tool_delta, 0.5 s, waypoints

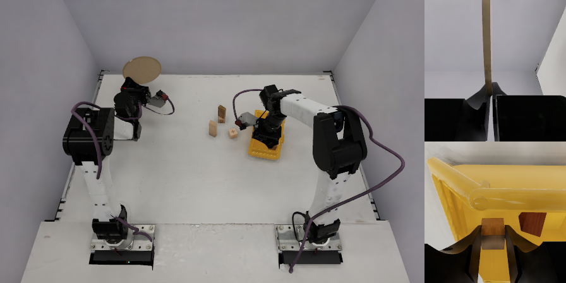R 232 830 463, -16 99 -1, 18 4 98, 30. L -324 711 677, 1 2 100, 0 100 -2, 5. Camera 870, 0 87 49, 100 0 0

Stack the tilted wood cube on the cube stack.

R555511404499501487489 L500500500500500500495
